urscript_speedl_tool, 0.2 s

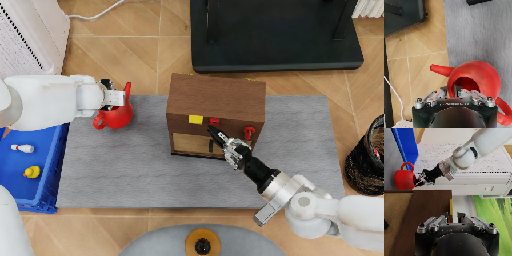R 46 765 354, -71 2 71, -1 -100 2, 19. L -250 966 576, 6 85 52, -7 53 -85, 16. Camera 1233, 0 90 43, 100 0 0

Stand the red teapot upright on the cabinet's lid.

speedl(in_tool([-0.001, 0.001, -0.028, 0.00, 0.00, 0.00]), a=5) # right
rq_move(204) # right
speedl(in_tool([-0.002, -0.006, -0.007, 0.00, 0.00, 0.00]), a=5) # left
rq_move(255) # left
